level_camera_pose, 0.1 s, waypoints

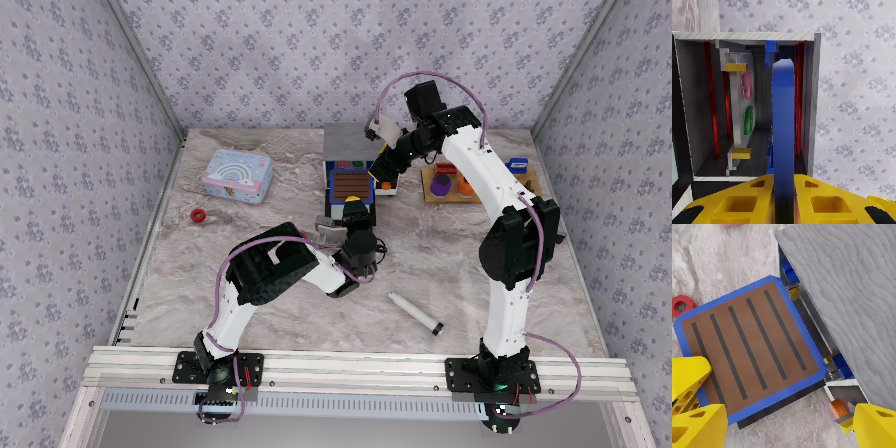R 86 685 597, -57 77 29, 46 1 89, 60. L 21 771 542, -14 -2 99, -2 -100 -2, 7. Camera 906, -2 85 53, 100 2 0
R521671399443577529546501589060 L505693386486498599498400498007

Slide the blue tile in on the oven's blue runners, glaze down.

R521671399443577529545500589060 L506693390485499599498400499000
